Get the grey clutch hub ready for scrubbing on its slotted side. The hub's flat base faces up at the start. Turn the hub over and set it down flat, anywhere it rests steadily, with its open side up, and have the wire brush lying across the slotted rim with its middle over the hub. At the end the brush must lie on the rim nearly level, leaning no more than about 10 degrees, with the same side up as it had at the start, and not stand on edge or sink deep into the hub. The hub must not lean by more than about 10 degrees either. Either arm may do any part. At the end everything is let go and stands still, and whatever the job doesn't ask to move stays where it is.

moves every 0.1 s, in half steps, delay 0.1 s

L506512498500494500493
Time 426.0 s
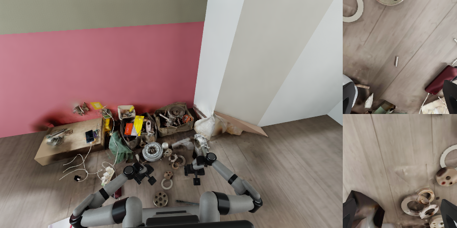C545 R540770367498600499400498497089e600712309 L453772364499600499432499427089e397709293

L512522495500488500493
L527546487500480500490
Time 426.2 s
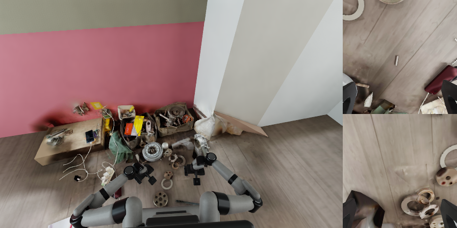C545 R540770367498600499400498497089e600712309 L454774364498600500435499424082e398711293

L537560482500474498494e514526509
L535552480498478498500e511510513
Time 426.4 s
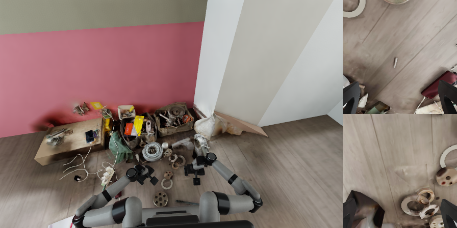C545 R540770367498600499400498497089e600712309 L456779363498600499441498419078e398713293

L522540497504478500494
L523538511508472502494
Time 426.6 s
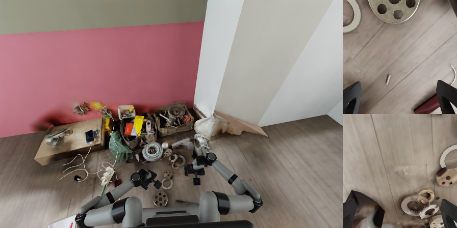C545 R540770367498600499400498497089e600712309 L460785360499600497447497415075e400716294

L535552490500476498500
L537562480498474496494e523532515
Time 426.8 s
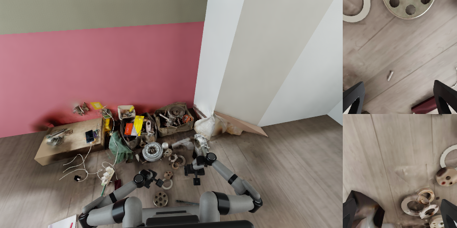C545 R540770367498600499400498497089e600712309 L463791360499600500457500410070e403721295

L531562485500470498494e527526519
L528548497504474500500
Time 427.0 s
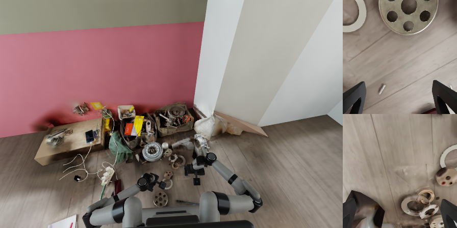C545 R540770367498600499400498497089e600712309 L466797357500600497464497407065e405724296

L530542507506474500495
L536558492502474498495
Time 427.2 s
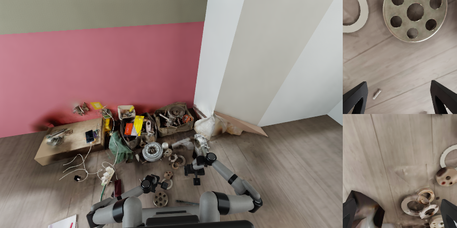C545 R540770367498600499400498497089e600712309 L468801358499600500474500404063e408728297

L535562480498476498500
L533552486500482498500e532536506
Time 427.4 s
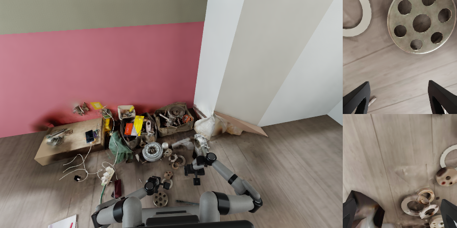C545 R540770367498600499400498497089e600712309 L472809356499600499484499401059e412734298

L526540495502486498500e528526507
L520534497500490498500
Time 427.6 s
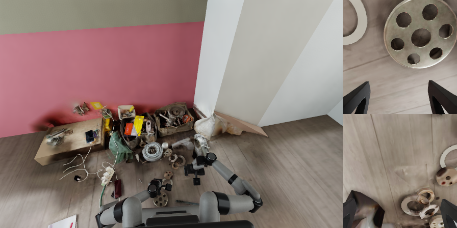C545 R540770367498600499400498497089e600712309 L475813355499600500489500401059e415737298

L516526499500492498500
L512524495500492500500
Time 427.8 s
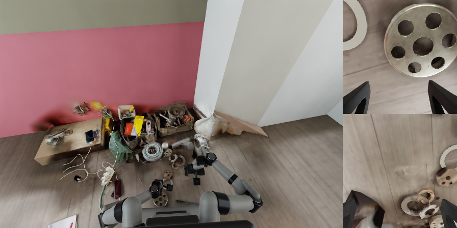C545 R540770367498600499400498497089e600712309 L476815355500600500491500400059e416738298

L508518496500494500500
L508514498
